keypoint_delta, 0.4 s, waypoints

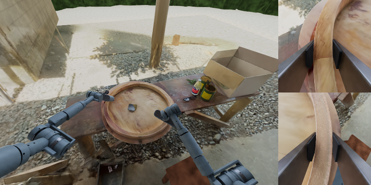R 212 794 489, 27 87 42, 82 2 -57, 31. L -258 796 727, 20 77 61, 95 1 -32, 34. Base. Camera 909, 0 71 71, 100 0 0

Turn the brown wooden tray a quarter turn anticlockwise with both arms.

R500495498527501479476499514 L501494498467501508532501486 B500500500
